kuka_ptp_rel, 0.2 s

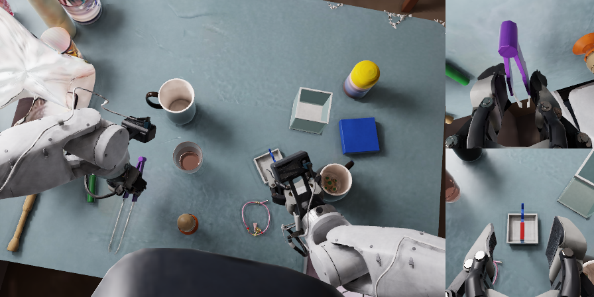R joints 8 -45 -55 -120 12 37 -27, 388 -100 119, 70 47 -54, 56 -83 -1, 63. L joints 23 -36 -1 -105 -2 32 -67, 296 213 75, -17 -13 -98, -23 -96 16, 25. Camera 189 -6 1039, 23 4 -97, 17 -99 0

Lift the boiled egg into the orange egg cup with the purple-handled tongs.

R: GRIP(64.0)
L: PTP_REL {A1 -0.25, A2 -5.45, A3 1.40, A4 6.50, A5 -0.51, A6 5.80, A7 -3.23}
L: GRIP(20.1)
